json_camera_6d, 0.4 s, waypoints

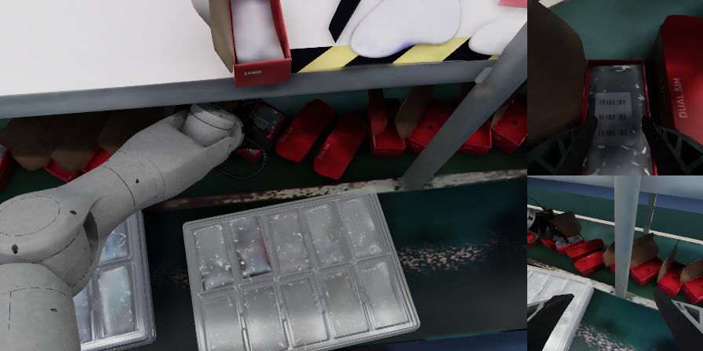R 418 44 552, -39 -42 82, 89 -41 21, 82. L -18 -110 940, 32 -15 93, 84 49 -21, 47. Camera 877, 0 -40 -92
{"right": {"position": [0.418, 0.044, 0.552], "rotation": [-0.249, -0.812, -0.528, 0.887, -0.411, 0.213], "gripper": 0.082}, "left": {"position": [-0.018, -0.110, 0.940], "rotation": [0.426, -0.858, -0.287, 0.844, 0.491, -0.214], "gripper": 0.047}}

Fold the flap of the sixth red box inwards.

{"right": {"position": [0.418, 0.044, 0.552], "rotation": [-0.249, -0.812, -0.528, 0.887, -0.411, 0.213], "gripper": 0.082}, "left": {"position": [-0.035, -0.096, 0.904], "rotation": [0.420, -0.851, -0.315, 0.842, 0.495, -0.214], "gripper": 0.030}}
